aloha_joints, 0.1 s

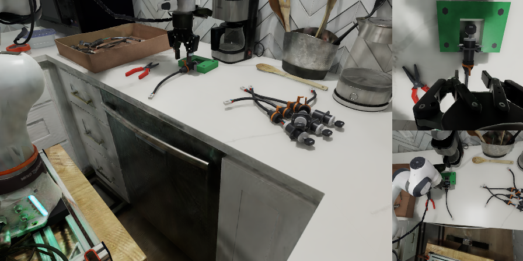R joints 71 60 -86 -95 60 95 150, 626 134 62, -4 0 -100, 15 -99 0, 50. Camera 37 -607 392, 54 61 -58, 75 -67 -2
[1.241, 1.047, -1.493, -1.653, 1.040, 1.655, 2.619, 0.60]

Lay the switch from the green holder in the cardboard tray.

[1.222, 1.081, -1.450, -1.660, 1.089, 1.721, 2.619, 0.60]
